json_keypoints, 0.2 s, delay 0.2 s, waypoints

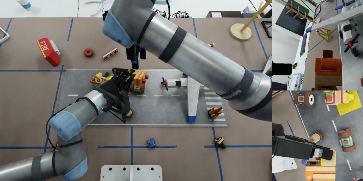R 493 -36 256, -54 -7 -84, 79 -37 -48, 80. L 479 -8 187, 70 -60 -40, -54 -7 -84, 32. Camera 226 -18 691, 35 -1 -94, -1 -100 1
{"right": {"points": [558.0, -27.5, 356.7, 453.4, -17.6, 280.2, 532.5, -54.9, 232.2]}, "left": {"points": [395.8, 64.0, 234.8, 465.2, -9.4, 165.0, 493.4, -5.7, 208.3]}}

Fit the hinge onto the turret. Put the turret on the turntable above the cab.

{"right": {"points": [558.1, -29.6, 358.4, 454.6, -19.6, 281.3, 531.3, -55.9, 234.5]}, "left": {"points": [395.9, 66.5, 235.8, 473.8, -5.8, 179.1, 484.9, -4.3, 196.1]}}
